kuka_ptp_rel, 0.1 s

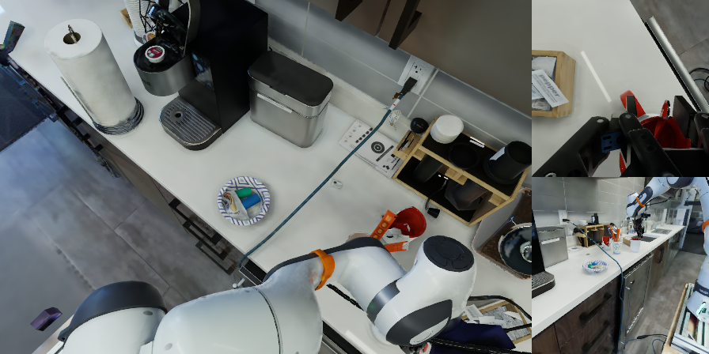R joints -14 25 -19 -95 -19 124 -83, 553 -421 135, -13 -39 -91, -88 47 -7, 40. Camera 323 -171 944, 34 30 -89, 67 -75 0

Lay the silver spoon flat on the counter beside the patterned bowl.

GRIP(40.1)
